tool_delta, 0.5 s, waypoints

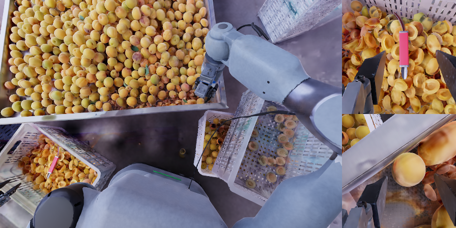R 138 712 203, -4 95 -31, -89 11 44, 49. L -687 743 -169, 16 84 52, 96 0 -28, 50. Camera 1146, 0 98 18, 100 0 0

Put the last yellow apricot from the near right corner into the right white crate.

R500499508500500500488 L500500500500500500501
